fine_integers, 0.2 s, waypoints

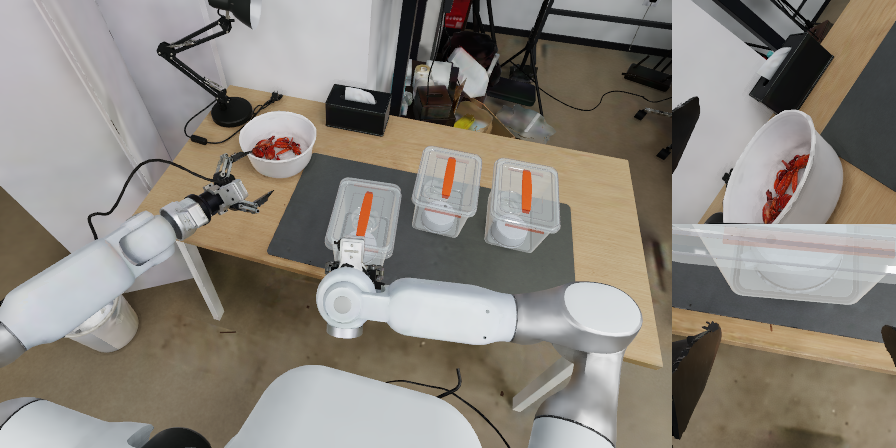R 486 87 117, 61 7 -79, 16 -99 3, 80. L 605 340 247, 90 -40 -18, -39 -54 -74, 100. Camera 37 7 924, 56 16 -81, 26 -97 -1
48649,8675,11715,-29415,-2493,-10165,7971,60522,33969,24748,-17870,13224,-18086,10049

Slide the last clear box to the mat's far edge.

49538,8891,12016,-29698,-1078,-9423,7968,60483,33957,24700,-17858,13281,-18075,10063
